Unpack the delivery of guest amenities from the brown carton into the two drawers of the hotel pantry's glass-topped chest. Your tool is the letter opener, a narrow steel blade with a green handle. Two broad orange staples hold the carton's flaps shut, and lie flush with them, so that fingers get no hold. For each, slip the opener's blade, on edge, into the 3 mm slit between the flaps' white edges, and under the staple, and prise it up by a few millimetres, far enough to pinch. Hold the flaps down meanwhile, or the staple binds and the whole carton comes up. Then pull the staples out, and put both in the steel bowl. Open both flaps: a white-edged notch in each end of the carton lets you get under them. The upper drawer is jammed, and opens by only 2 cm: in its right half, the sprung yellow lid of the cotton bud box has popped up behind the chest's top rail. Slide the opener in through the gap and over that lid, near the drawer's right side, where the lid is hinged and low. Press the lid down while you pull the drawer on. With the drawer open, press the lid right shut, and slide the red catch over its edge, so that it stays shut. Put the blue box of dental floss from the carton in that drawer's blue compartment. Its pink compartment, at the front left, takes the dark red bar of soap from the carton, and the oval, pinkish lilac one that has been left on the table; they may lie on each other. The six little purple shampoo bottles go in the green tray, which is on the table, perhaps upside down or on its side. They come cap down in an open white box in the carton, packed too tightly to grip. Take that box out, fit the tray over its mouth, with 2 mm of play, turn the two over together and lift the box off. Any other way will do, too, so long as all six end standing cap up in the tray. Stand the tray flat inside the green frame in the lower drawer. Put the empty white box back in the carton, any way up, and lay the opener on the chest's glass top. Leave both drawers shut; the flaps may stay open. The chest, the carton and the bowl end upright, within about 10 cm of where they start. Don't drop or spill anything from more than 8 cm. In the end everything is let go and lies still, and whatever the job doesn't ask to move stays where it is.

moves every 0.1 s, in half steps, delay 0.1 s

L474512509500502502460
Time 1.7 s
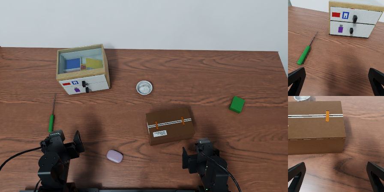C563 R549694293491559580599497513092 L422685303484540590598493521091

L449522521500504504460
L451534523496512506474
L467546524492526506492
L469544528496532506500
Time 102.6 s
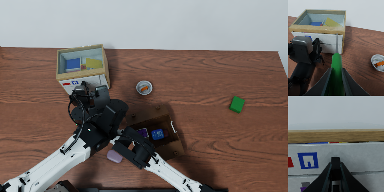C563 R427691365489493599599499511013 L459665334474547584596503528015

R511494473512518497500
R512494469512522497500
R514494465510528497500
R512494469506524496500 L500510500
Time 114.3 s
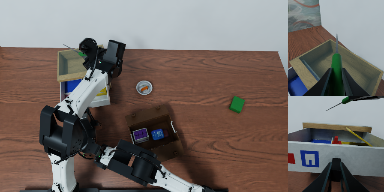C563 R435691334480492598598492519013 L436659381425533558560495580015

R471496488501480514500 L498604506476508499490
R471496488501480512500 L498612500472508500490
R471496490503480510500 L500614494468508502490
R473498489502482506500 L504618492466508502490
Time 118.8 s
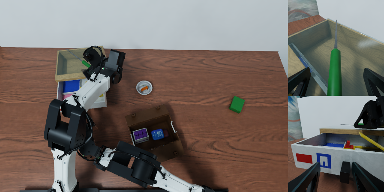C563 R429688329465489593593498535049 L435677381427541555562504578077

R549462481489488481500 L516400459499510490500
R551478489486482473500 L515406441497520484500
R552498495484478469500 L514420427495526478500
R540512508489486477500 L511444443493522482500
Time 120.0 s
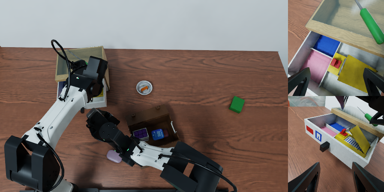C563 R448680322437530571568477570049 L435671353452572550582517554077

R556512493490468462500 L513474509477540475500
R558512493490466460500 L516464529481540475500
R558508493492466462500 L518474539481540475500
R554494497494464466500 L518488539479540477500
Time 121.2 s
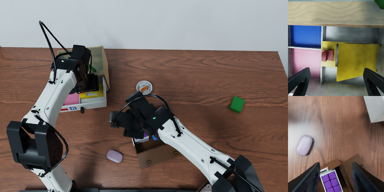C563 R480679309447584514505487599049 L435680353484595525598512518077

R562500503496458468500 L501470520512504497500
R562512503494458466500 L501478514508502498500
R562534503494458466500 L500484508506502500500
R558544507494462468500 L502488504
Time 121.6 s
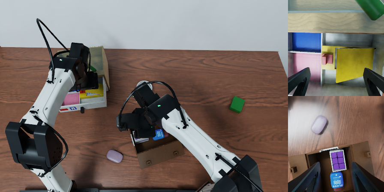C563 R490676304459591498484495599049 L435678355486595529598510516077

R547544511497470474500 L502492500
R531548520501480480500 L500492500
R521550525505488486500 L500492500
R519556521501494486500 L500494498
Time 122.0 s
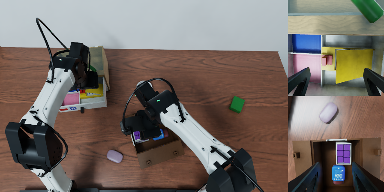C563 R494679303466594491471499596049 L435677355486595529598510516077

R523562515499496484500 L500494498
R525562511497498484500 L500494498
R525560511497498484500 L502494498
R525558511495498484500 L502496498
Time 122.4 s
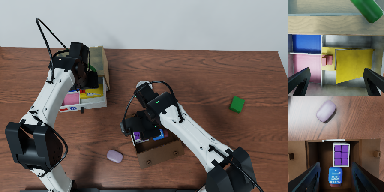C563 R494682304466594492470497595049 L435677355486594530598510516077

R525558511495498484500
R525558511495498484500
R525552509495498484500
R525546509495500484500
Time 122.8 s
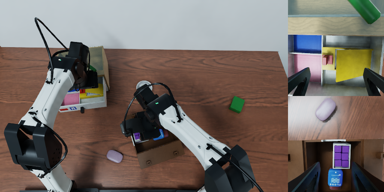C563 R494685304466594492469497595049 L435676355486594530598510516077

R525542511497500484500
R525542511497500484500
R525540511497500484500
R525540511497500484500
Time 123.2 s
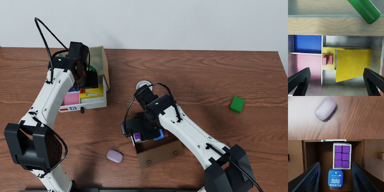C563 R494686304466594492469497595049 L435676355486594531598510516077

R521534509497498486500
R514520505500498492500
R508508504
hold
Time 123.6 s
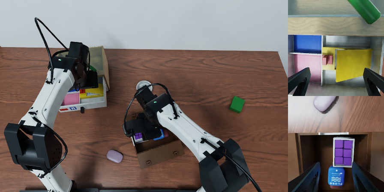C563 R496691305472596490469501595049 L435676355486594531598510516077

hold
hold
hold
R490502505498502500512 L496524498
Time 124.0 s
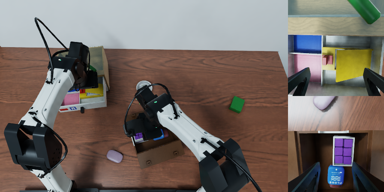C563 R497691305473596491468500595049 L435676355486594531598510516077

R480506509498504500513 L492546498500502498500
R477516513498506502507 L490562495496504500500
R473516516502508504500 L487564491494506500500
R479522511502506502500 L488552493496504500500
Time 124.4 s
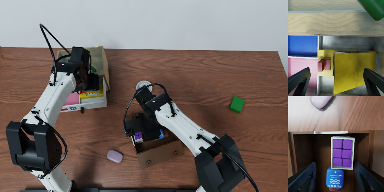C563 R496694307473596490470501595061 L435683356486594532598509515077

R488530501 L488544493
R494538492 L490528493
R495536490 L490518493
R493530490 L492512494
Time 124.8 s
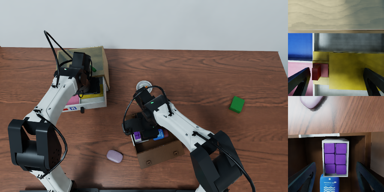C563 R495698309472596492471499596061 L435688356487594533599509514077

R493526490 L492510494
R493518490 L492510494
R494518492 L492510494
R494518494 L492510494
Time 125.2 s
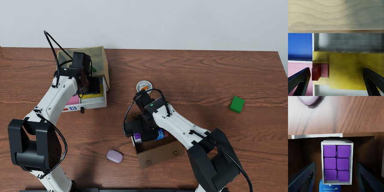C563 R495702308472596491471500596061 L435688356487594533599508514077

R494518494 L494510494
R494520496 L496508496
R494520496 L496508496
R494518496 L496506496
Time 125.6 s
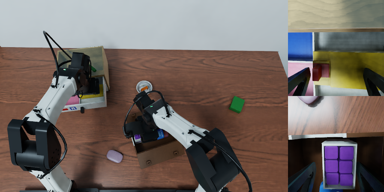C563 R495704307472596491471500596061 L435689356488594532599508513077

R494514496 L496506496
R492510498 L496506496
R492508498 L496506496
R492508498 L496506496
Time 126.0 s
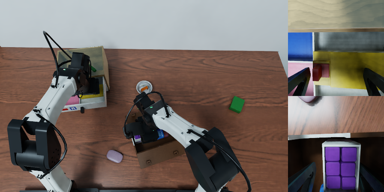C563 R495705307472596491471501596061 L435689356488594532599508513077

R492506498 L496506496
R492506500 L498506498
R494504498 L498506498
R496502500 L498506498
L498506498
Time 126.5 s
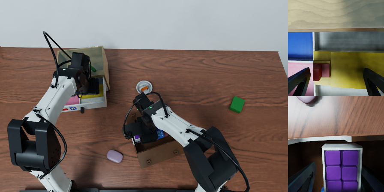C563 R494706307472596491472501596061 L434689355488594532599508513077

L498506498
L498506498
L498504498
L498504498
L498504498
L498504498
R498500500500500502460 L498504498498500502460
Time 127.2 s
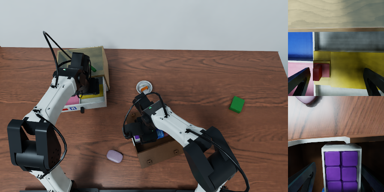C563 R494706307472596491472501596061 L434689355488594532599508513077

R498500500500500502460 L498504498498500502460
R504498494498500500460 L498504500498500502470
R504498494498500500460 L504502502500500498488
R502498494498500500460 L508502504500502496495
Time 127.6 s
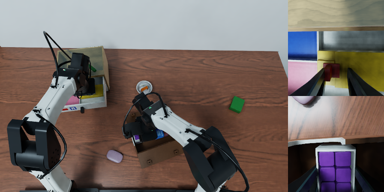C563 R494707308472596492472500596044 L433689355485594532598511514029

R502498496 L512502501500502494500
R502498496 L512502501500502494500
R502498496 L512502503500502494500
R504484496 L512502501500502494500
R504468498 L512502503500502494500
R504444500 L512502501
R498422506 L512502501
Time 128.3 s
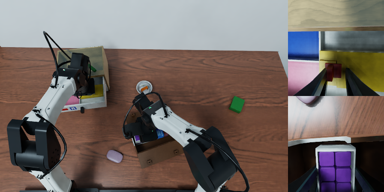C563 R494706307473596490472502596044 L432689355484594532598512514027

R487400521510500507490 L512502493
R478382531517498513490 L513502483
R478376531519498513490 L515502473
R481380527517498513490 L514502465
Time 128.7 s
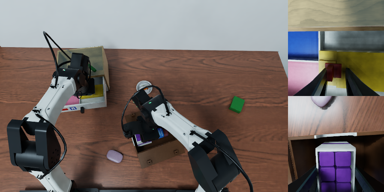C563 R496697304477596484472509596044 L433689355485594532598511514027

R489378527517502511490 L512502461
R495376526517506511490 L510502463
R498390528517506511490 L508502470
R524416537517522511490 L507502478
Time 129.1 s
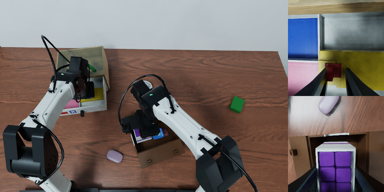C563 R496683305476596485472508596044 L433689350487594532599510513027

R554442543517538509490 L507502486
R548456533512534507490 L505502488
R557470525510538505490 L505502488
R563482525508542504490 L505502488
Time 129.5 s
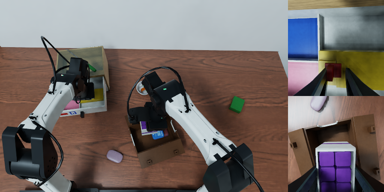C563 R502677310473596492485504599044 L433689350487594531599510513027

R551484521506534504490 L505502488
R556482527508538504490 L505502488
R562484531510542503490 L505502488
R551482525510536503490 L505502488
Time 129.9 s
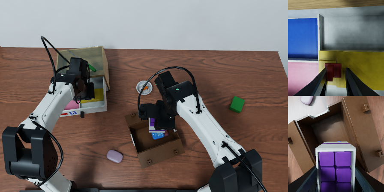C563 R512678312472596497505505600044 L433689350487594532599510513027

R555482525510538501490 L505502488
R564484529510542503490 L505502488
R553484525508536502490 L505502488
R560484527510538501490 L505502488
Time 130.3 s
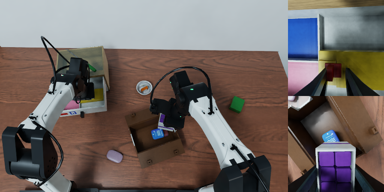C563 R522680316473596503525504597044 L433689350487594532599510513027

R566486530510542501490 L505502488
R555484525510534501490 L505502488
R558484527510538501490 L505494488
R564486529510542501490 L505486488
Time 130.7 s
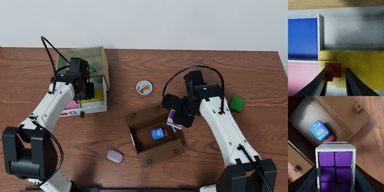C563 R531681319474596508543504590044 L433689350487594532599510513027

R555484525510536501490 L505484490
R559484525510538499490 L508484492
R566486528510542499490 L506484494
R555484525510534499490 L506484494
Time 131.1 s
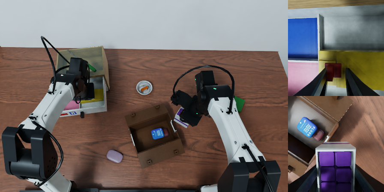C563 R538682322476596512557504582044 L433689349487594531599509513027

R561486525510538497490 L506484494
R570488528508542498490 L506484496
R559488525508536498490 L506484494
R566492526508540498490 L506484494
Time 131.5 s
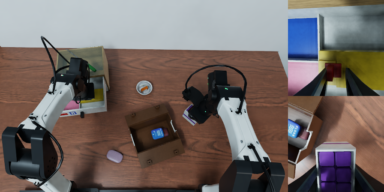C563 R550683325480596518573503568044 L433689349487594531599509513027

R570498532508544498490 L506484494
R560498527504536498490 L506484494
R561514523502538498490 L506484494
R568522528504540498490 L506484496
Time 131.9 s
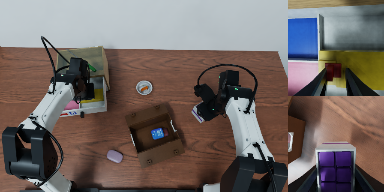C563 R559684328484596523585502553044 L433689349487594531599509513027

R564518527504536498490 L506484494
R547542515500528498490 L506484496
R531558512502520498490 L506484494
R526568507500516498490 L506484494
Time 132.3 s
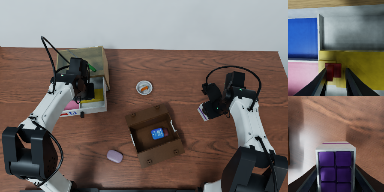C563 R566690332488596527592500540044 L433689349487594531599509513027

R522554503498514498490 L506484494
R518542505502510498490 L506484494
R516532507504508498490 L506484496
R514530505504506498490 L506484496
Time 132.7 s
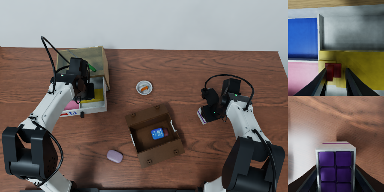C563 R568700332489596526593501536044 L433689349487594531599509513027

R512526505502506498490 L506484494
R512516507502506498490 L506484494
R512512507502506498490 L506484496
R513510509504504498490 L506484496
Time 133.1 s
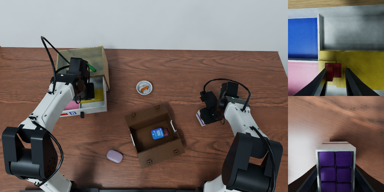C563 R568705331489596525594501535044 L433689349487594531599509513027

R513512509504504498490 L506484494
R512514507504504498490 L506484496
R512514507 L506484496
R512506507 L506484496
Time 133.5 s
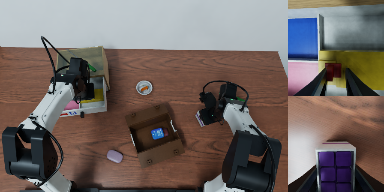C563 R568708332489596526594501535044 L433689349487594531599509513027

R512504505 L506484494
R512504503 L506484496
R512504503 L506484496
R512504503 L506484496
R512504503 L506484494
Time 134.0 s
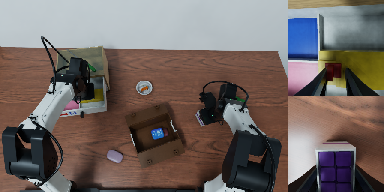C563 R568708332489596527594501535044 L433689349487594531599509513027

R508504502 L506484496
R506504502 L506484494
R506504500 L506484496
R504504500 L506484496
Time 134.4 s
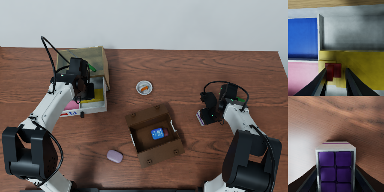C563 R569708332490596528594500534044 L433689349487594531599509513027

R504504500 L506484496
R502504498 L506484496
R502504498 L506484496
L506484494
L506484496
L506484496
L506484496
L506484498
